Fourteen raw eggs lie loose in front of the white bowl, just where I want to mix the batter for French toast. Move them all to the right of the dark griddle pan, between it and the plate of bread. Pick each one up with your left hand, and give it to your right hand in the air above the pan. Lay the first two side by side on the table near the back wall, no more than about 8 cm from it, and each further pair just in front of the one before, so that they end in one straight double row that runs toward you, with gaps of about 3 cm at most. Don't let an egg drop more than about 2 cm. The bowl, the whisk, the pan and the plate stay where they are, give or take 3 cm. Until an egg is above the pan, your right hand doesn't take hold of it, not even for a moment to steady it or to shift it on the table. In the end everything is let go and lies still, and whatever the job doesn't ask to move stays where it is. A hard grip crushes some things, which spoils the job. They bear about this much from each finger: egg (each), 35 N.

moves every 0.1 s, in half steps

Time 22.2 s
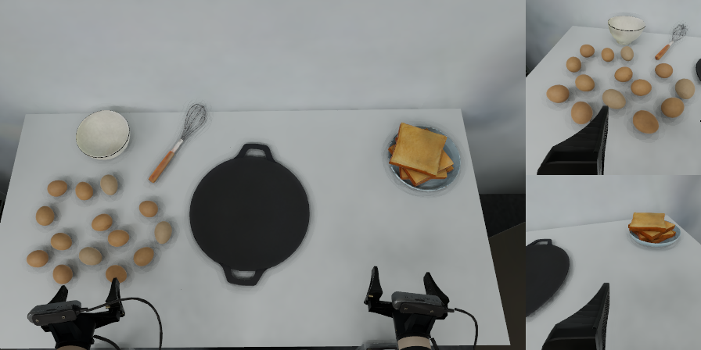C569 R564712280507540592599506490100 L405717274489548587599498514100

L508486503487502497495
L513474504474506497495
L529456521455512496492
L538446539443514493492
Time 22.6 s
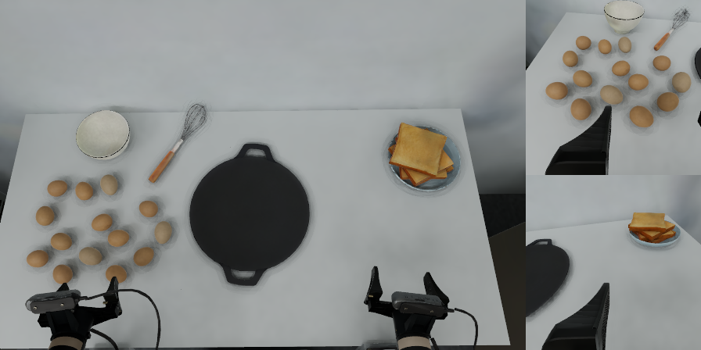C569 R564712280507540592599506490100 L407713275492563577599499511092

L553456565434516493492
L562470583430516495492
L571502597429516497492
L576526607428516500492
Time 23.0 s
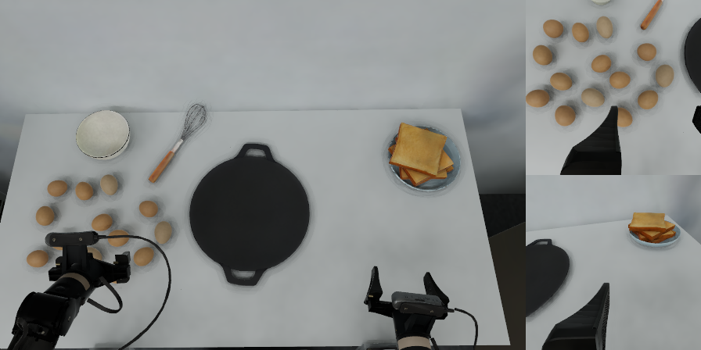C569 R564712280507540592599506490100 L416708289499588547600500502080

L588560604428516500492
L594584598429516502492
L587596575439514504492
L575592556450512503492
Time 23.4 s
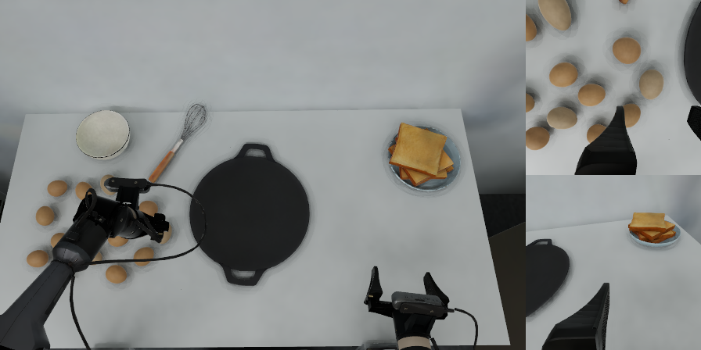C569 R564712280507540592599506490100 L428720304500599513600501494070

L551578530467508501492
L533564513480506501492
L519536502491504500492
L513516503496502497494
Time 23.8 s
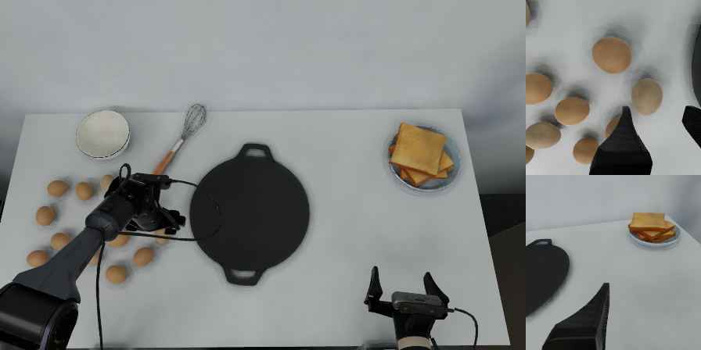C569 R564712280507540592599506490100 L434732307498600497600502491057

L509504504
L510500506
L508500507
L508500507
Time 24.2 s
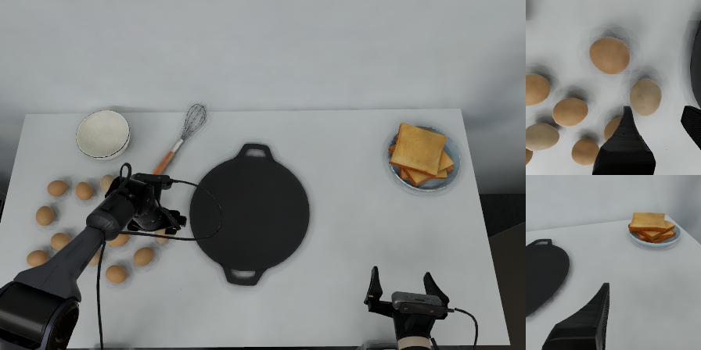C569 R564712280507540592599506490100 L434732307499600497600501490056

L505500506
L504500503
hold
hold
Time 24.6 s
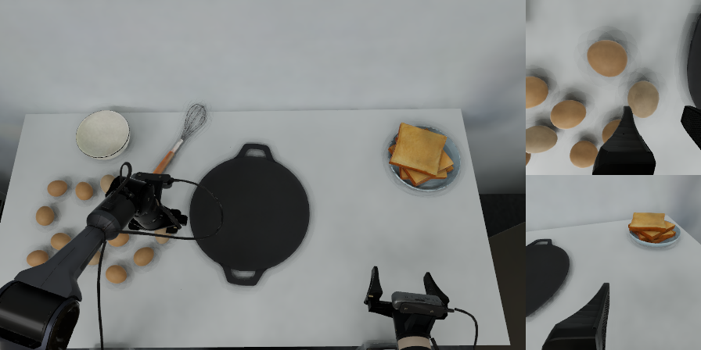C569 R564712280507540592599506490100 L435732308499600498600500490056

hold
hold
L499518498499498503500
L496534497499494503500
L497548495498494501500
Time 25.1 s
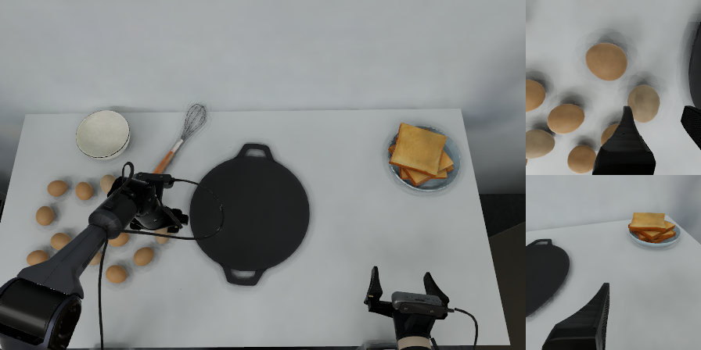C569 R564712280507540592599506490100 L435734308500600498600500491056

L496556491498494501500
L496550491499496503495
L496542493499496503495
L496526493498498501492
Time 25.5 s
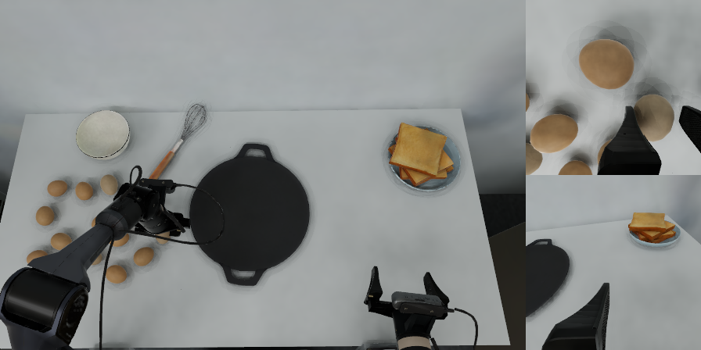C569 R564712280507540592599506490100 L435742308500600498600500493052

L496514493498500501492
L496508493498500501492
L496506493498500501492
L496506491498500501492
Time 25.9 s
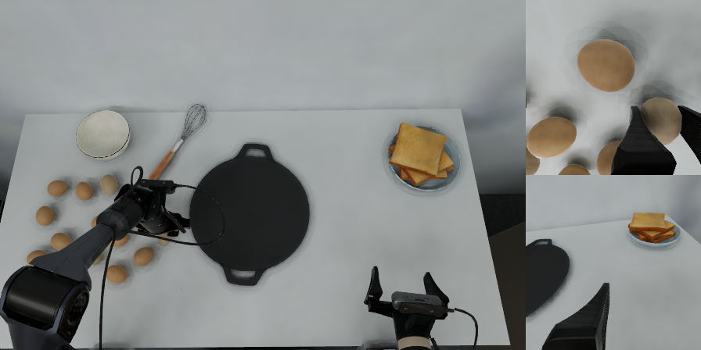C569 R564712280507540592599506490100 L435743308500600499600500493041

L496504493498500501492
L496504493498500501495
L496504493498500501495
R487480506491502518500 L496474493498500501506
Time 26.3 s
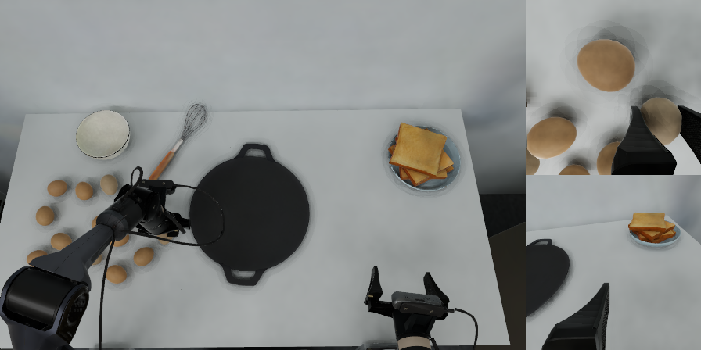C569 R564712280507540591599506490100 L435743308500600499600500493040

R476458510482502536500 L496444493
R451430527470504560495 L508420498506496490500
R435416539459506574495 L521404510517492476500
R413420559447508582492 L539412521521488462500
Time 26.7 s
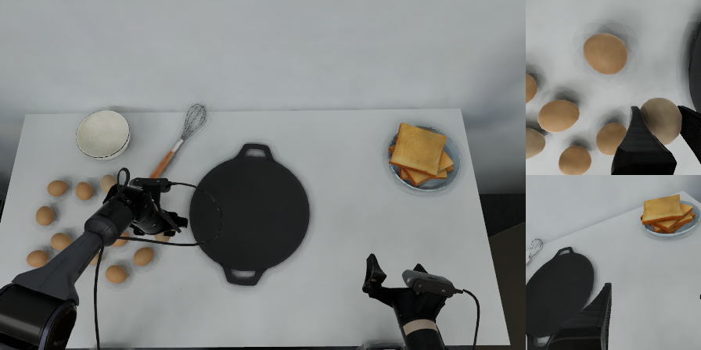C569 R556701284493555583593534485094 L436733307506600502600494496040

R401428570441510583492 L552426523520488454500
R386448580435512580492 L564444520517488449500
R376460582431512577494 L569450526518486446500
R360480583424512572492 L573454530519486448500
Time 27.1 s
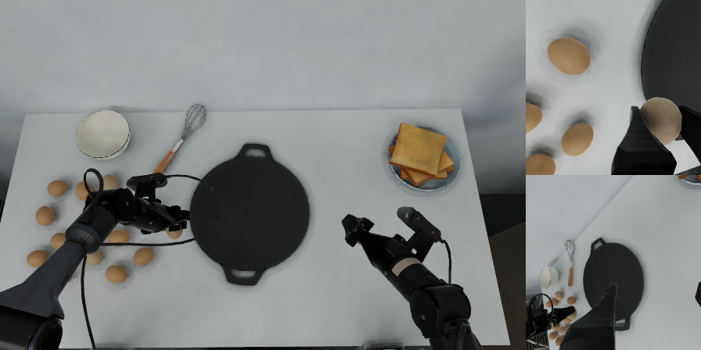C569 R539691298469573561569562462083 L446726308532594510595468503040

R353494582420512567494 L574456532517486449500
R343516576417512562493 L574460532516486452500
R339532572412512557495 L574462532515484454500
R333548559410510552493 L574466532515484459500
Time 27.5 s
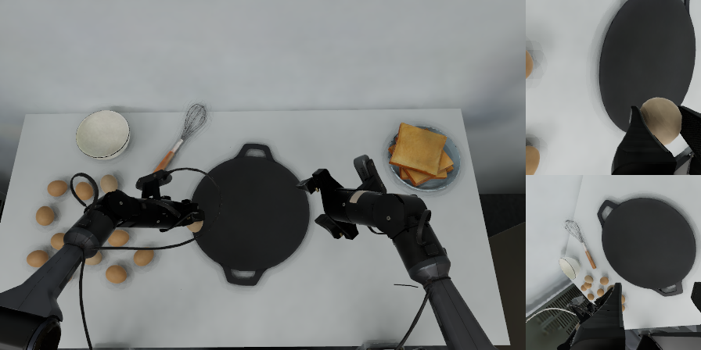C569 R514694313446579528544555429074 L457723312553583519583445508040

R331560551407510547495 L575470534514484462500
R344566533412508539500 L581474533513488464500
R359568521418506532500 L586476533513488467500
R391558505440504523500 L580476530512494474500
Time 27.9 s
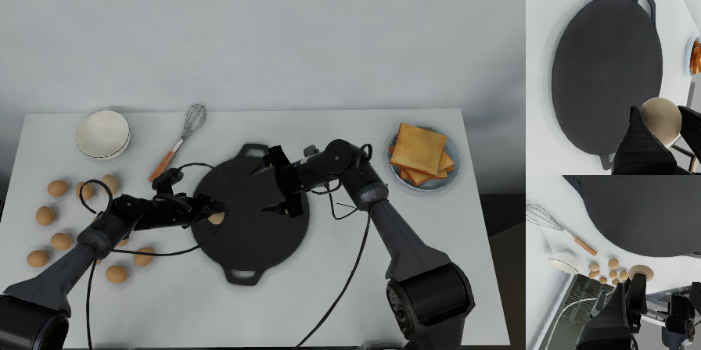C569 R492705320432574500531529410071 L467721315564572527572432511040

R417548495460502513500 L572478527511498481500
R453526490479500508500 L547478521510500488500
R477508494491500504500 L529476517509500491500
R489498496 L515474517508500494500
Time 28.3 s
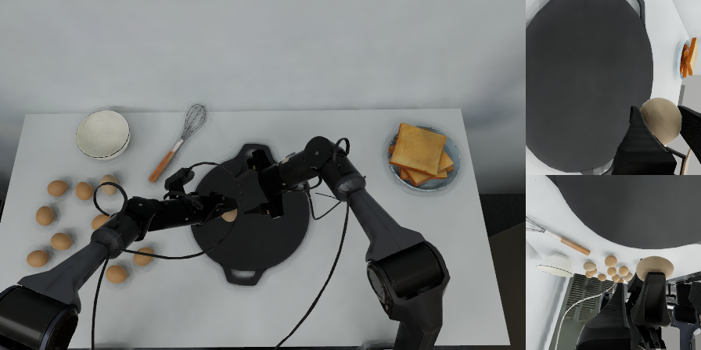C569 R482711319429569489529515406071 L475721317568567530567427512040

R493498499 L512476514507502496500
R495498498 L511478513507502496500
R495498498 L511478513507502496500
R495498498 L509482509505502497500
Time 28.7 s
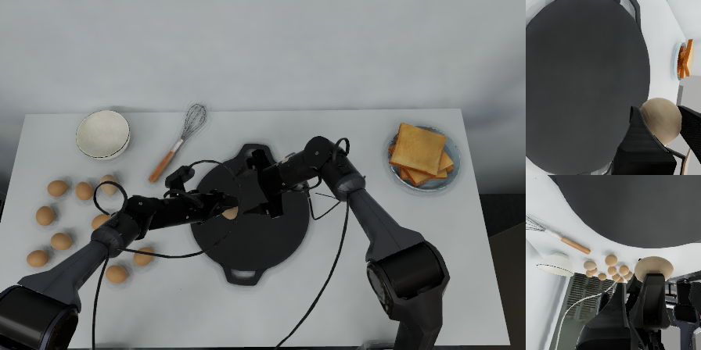C569 R482711319428569489529515406071 L475720318568566531567426510040

R496500497 L507486505
L505490502
L503494501
hold
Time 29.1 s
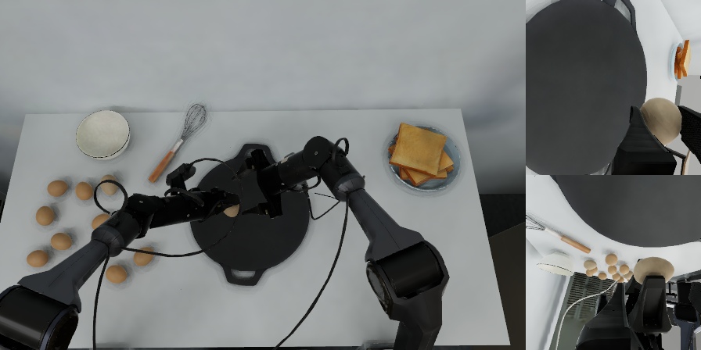C569 R481711319428568489529515405071 L476719319569565531566426509040

hold
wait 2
R488514490
R477528480
R465540479
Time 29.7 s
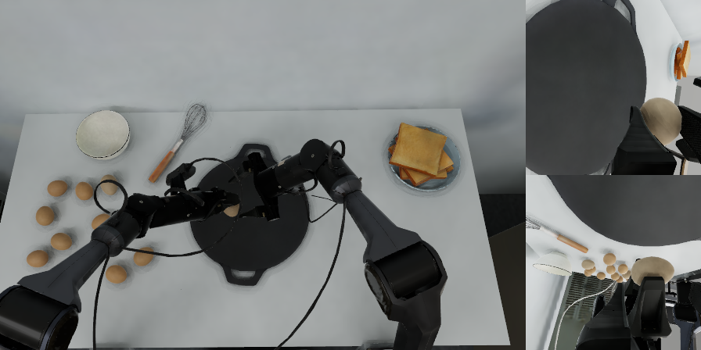C569 R479712317428568488529514405071 L476719319569565531566426509040

R462546486
R468540494502500499495
R474532497502500499495
R487520500502500499492
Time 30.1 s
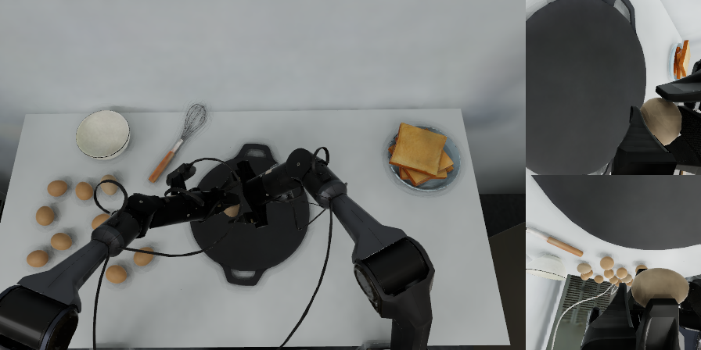C569 R473718316428568487530514405065 L476719319569565531566426509040

R496512500502500499492
R499506503502500499492
R502504504502500499492
R502504504502502499492
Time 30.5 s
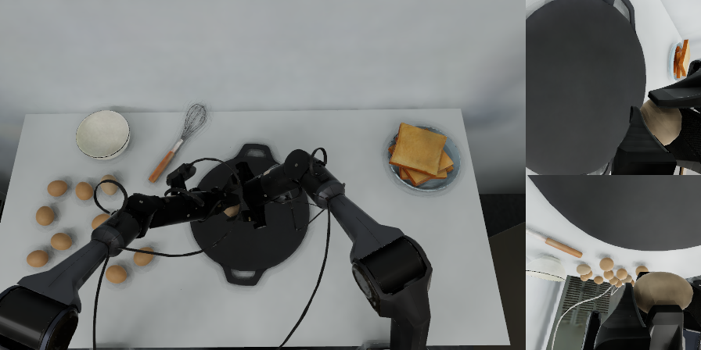C569 R473719316428568487530513405055 L476719319569565531566425509040

R501504502502500499492
R501504502502500499495
R501502502502500499495
R501502502502500499506 L500500500500500500519
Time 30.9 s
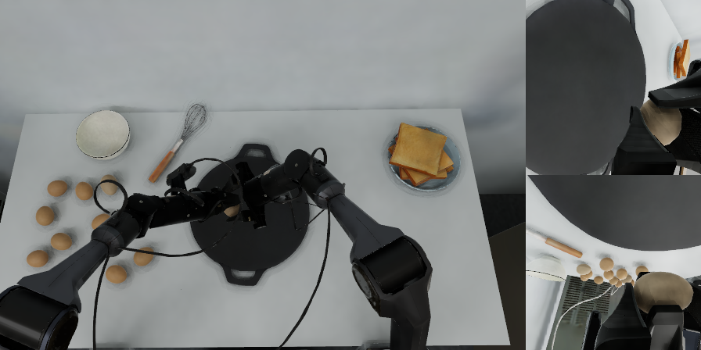C569 R473719316428568487530514405054 L476718319569565531566425509044

L500500500500500500519
L500502500500500500512
hold
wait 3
R516508505 L477482489
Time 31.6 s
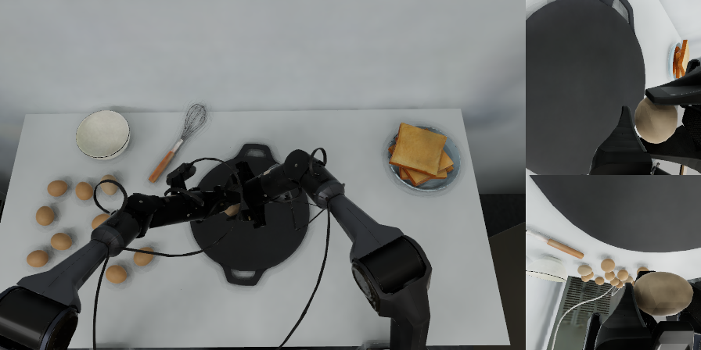C569 R473719316428568488529514405054 L476718319569565531566425509059

R530518512 L453462479
R557522538513500494500 L427466479489488501500
R581520567525502487500 L409484483477478503500
R597514590547494474500 L408506490465474506500
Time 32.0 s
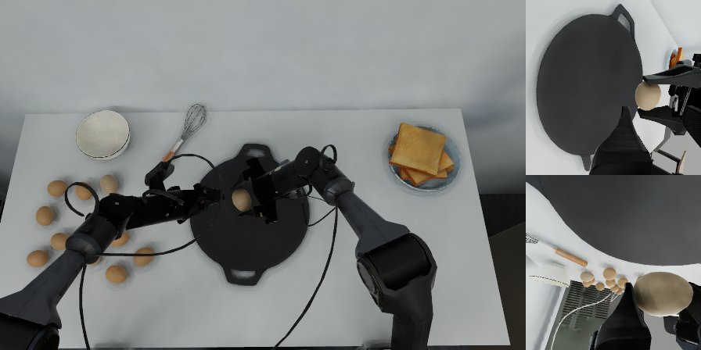C569 R481723321431572492531520407054 L465712318567566533565426516059

R606510604564484463500 L414518494458472510500
R601500608575474458500 L422522496455472513500
R597490610578470454500 L428518503457472517500
R594484607575466453500 L429522506456472520500
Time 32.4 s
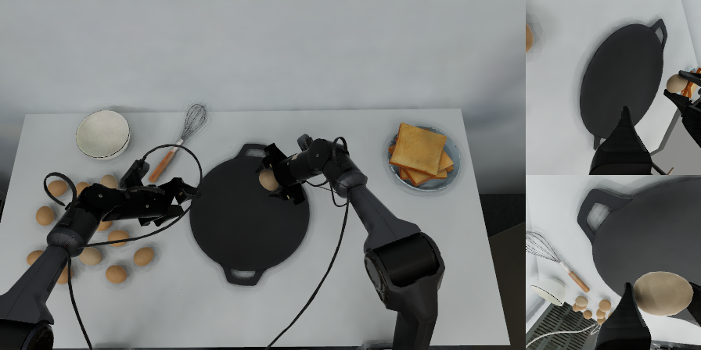C569 R497727335449585510552540424054 L453714318558577527565437542059

R592482608573464450500 L429528506456470524500
R592482608569460445500 L429532506458466528500
R592482608566458445500 L429532506460464531500
R595486609562456440500 L429534506462462535500
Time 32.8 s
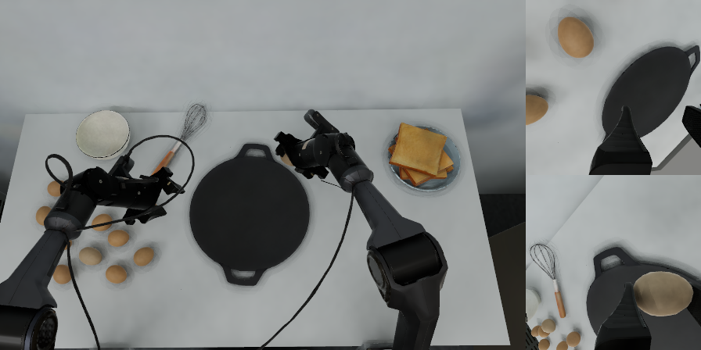C569 R510726350469590532578543455054 L442717320541589517564458565059

R597494610558456437500 L429534506462462537500
R600500615553456436500 L429538506466460539500
R604500618550456435500 L430538508470460542500
R599504614544460440500 L436544507472460543500
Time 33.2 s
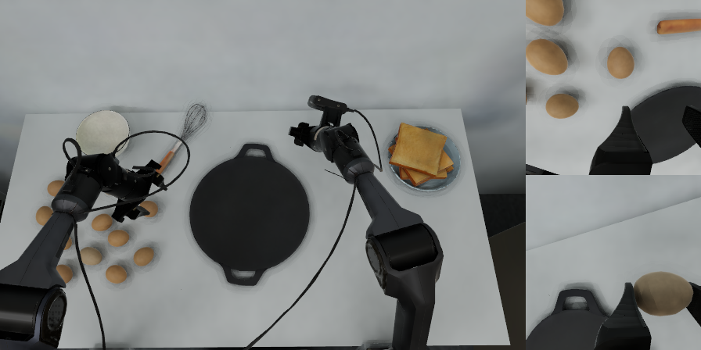C569 R525729366489587549597520486054 L431722322519598507554484583059

R592510608538464445500 L438548506475462544500
R562520579526476462500 L457554504483472533500
R536528549517484476500 L473558500489484523500
R516516528511492490500 L488540499495492512500
